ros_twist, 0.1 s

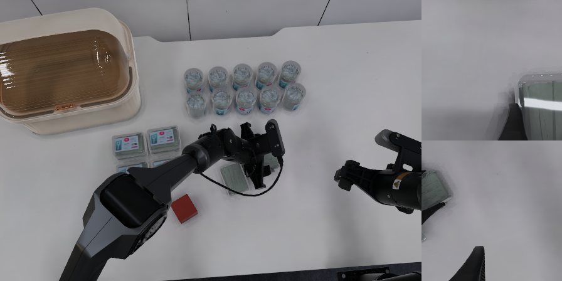R 204 -289 189, 28 6 -96, -40 -90 -18, 97. L 321 -138 21, 5 -59 -81, -100 -9 0, 55. Camera 85 28 845, 34 -3 -94, -9 -100 0

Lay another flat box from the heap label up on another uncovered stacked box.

right_twist: {linear: {x: 0.000, y: 0.000, z: 0.000}, angular: {x: 0.00, y: 0.00, z: 0.00}}
right_gripper: {position: 0.096}
left_twist: {linear: {x: -0.004, y: 0.000, z: 0.090}, angular: {x: 0.05, y: -0.02, z: -0.04}}
left_gripper: {position: 0.050}
